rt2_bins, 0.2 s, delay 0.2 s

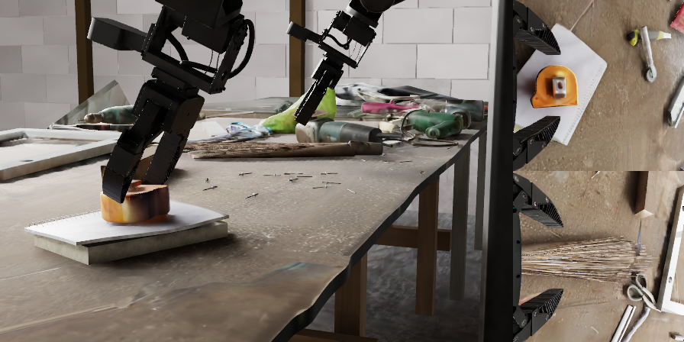R 258 -401 74, 50 9 -86, 18 -98 0, 105. L 338 404 56, 42 -4 -91, -9 -100 0, 105. Camera -23 1308 243, 21 -96 -16, -98 -21 0

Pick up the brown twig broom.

0 129 128 125 128 128 128 0 127 128 131 128 128 128 0
